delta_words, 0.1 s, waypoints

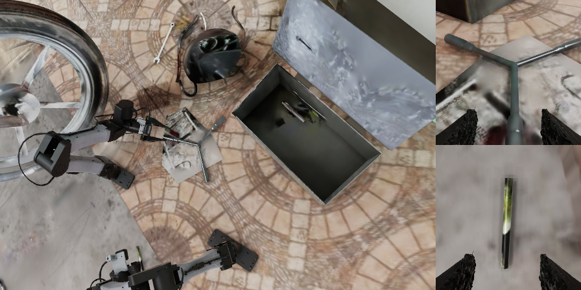R -641 1179 -255, -14 96 26, 95 5 32, 51. L -508 1152 278, 91 36 -22, -24 1 -97, 51. Camera 1215, -24 95 18, 97 24 0

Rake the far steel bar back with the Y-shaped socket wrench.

R left 10 down 60 away 7 tipaway 3 cw 3 tipright 9 close 1 L left 4 down 54 near 6 tipaway 2 tipleft 3 close 6
